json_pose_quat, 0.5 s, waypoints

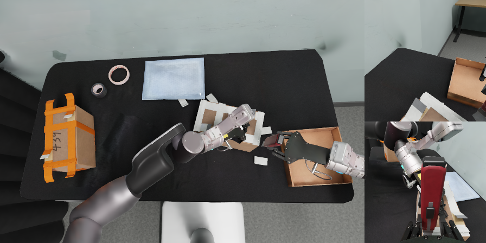R 408 -208 238, 34 90 -26, 94 -32 13, 28. L 487 -158 148, 42 -76 -49, -88 -48 -1, 0. Camera 288 -4 863, 28 9 -96, 2 -100 -8
{"right": {"position": [0.408, -0.208, 0.238], "rotation": [0.311, -0.621, -0.495, -0.522], "gripper": 0.028}, "left": {"position": [0.487, -0.158, 0.148], "rotation": [0.254, 0.743, -0.442, 0.435], "gripper": 0.000}}

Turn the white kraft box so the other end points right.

{"right": {"position": [0.409, -0.208, 0.259], "rotation": [0.309, -0.619, -0.496, -0.525], "gripper": 0.000}, "left": {"position": [0.480, -0.150, 0.172], "rotation": [0.253, 0.746, -0.444, 0.427]}}
